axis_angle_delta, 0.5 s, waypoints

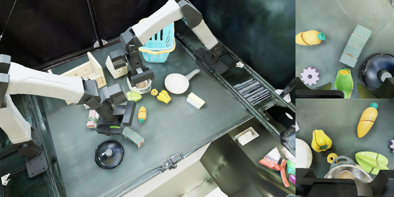R 54 -68 30, -36 -6 -93, 21 97 -14, 55. L -74 165 32, -17 -21 -96, -75 67 -1, 66. Camera -477 229 781, 48 -30 -82, -53 -85 0

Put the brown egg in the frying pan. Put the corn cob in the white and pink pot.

right position: 0.2 0.3 -0.1; rotation: 0.99 -0.16 0.00 1.1; gripper: 5.6
left position: -0.1 -0.2 -0.2; rotation: 0.32 0.06 0.95 1.0; gripper: 6.8
